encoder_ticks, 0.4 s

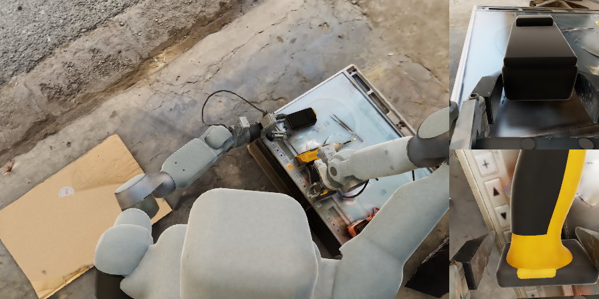R joints 50 57 -142 111 127 -15 12, 309 -289 204, -2 1 -100, 43 -90 -2, 80. L joints 31 -79 28 -51 -32 -9 28, 554 -189 216, 40 -88 -26, -90 -43 10, 61. Camera -5 30 1480, 33 1 -94, 8 -100 1
2615,2695,431,3312,3492,1883,2186,80,2401,1144,2365,1463,1682,1947,2362,61

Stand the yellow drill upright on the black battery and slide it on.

2615,2695,433,3312,3491,1883,2187,80,2403,1145,2367,1463,1684,1956,2358,22
